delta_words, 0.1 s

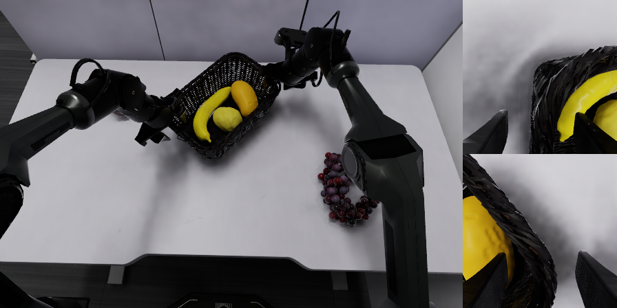R 118 609 530, -29 90 33, 96 26 12, 51. L -141 609 395, 20 95 24, 62 -32 72, 50. Camera 693, 0 88 47, 100 0 0

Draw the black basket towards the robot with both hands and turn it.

R right 1 up 1 tipaway 0 close 5 L right 0 tipaway 0 close 4
